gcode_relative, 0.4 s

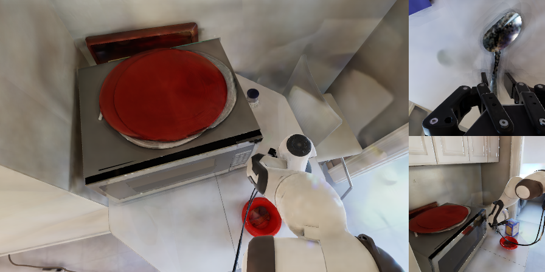R 655 -231 15, 20 -20 -96, 57 82 -5, 32. Camera 344 131 923, 45 -3 -89, -7 -100 0

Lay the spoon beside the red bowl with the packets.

G91 G1 X0.0 Y0.9 Z-0.4 A0.1 B0.2 C0.1 S0.1
